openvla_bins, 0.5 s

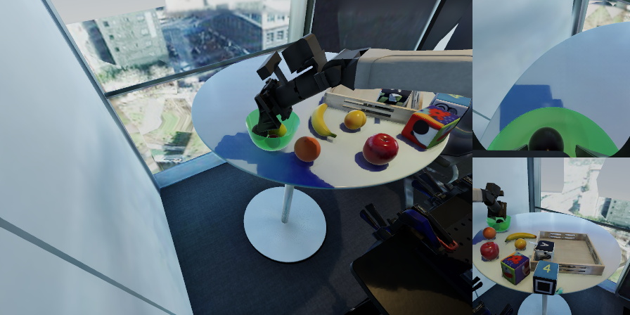R 83 -99 615, -68 24 69, 40 -67 62, 58. Camera 447, -8 -69 -71

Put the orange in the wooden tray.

201 154 76 106 191 131 254
